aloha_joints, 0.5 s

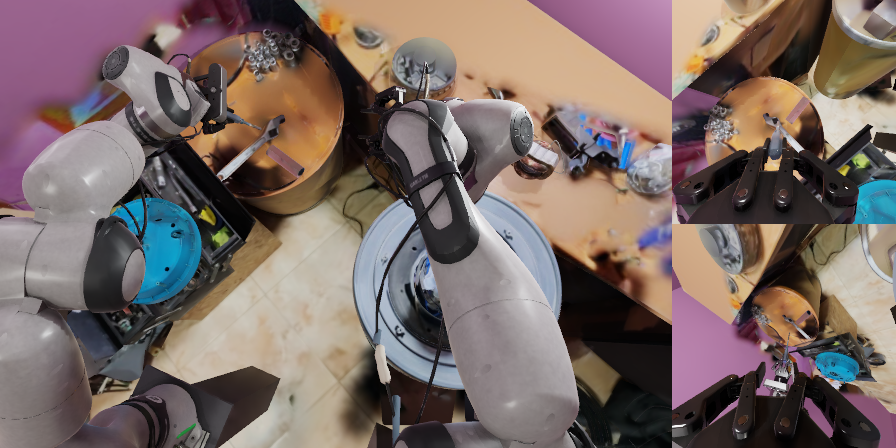R joints -3 40 26 -86 40 137 55, 723 70 463, 13 72 -68, -90 -21 -38, 48. L joints 5 45 14 -93 -42 142 116, 711 445 276, 26 -20 -94, -92 -36 -17, 24. Camera 356 -89 1283, 18 16 -97, 37 -92 -9
[0.082, 0.790, 0.245, -1.622, -0.740, 2.479, 2.020, 0.26, -0.055, 0.698, 0.447, -1.494, 0.704, 2.383, 0.957, 0.54]

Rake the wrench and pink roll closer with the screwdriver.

[0.161, 0.595, 0.009, -1.791, -0.968, 2.480, 2.269, 0.00, -0.055, 0.698, 0.447, -1.494, 0.704, 2.383, 0.957, 0.54]
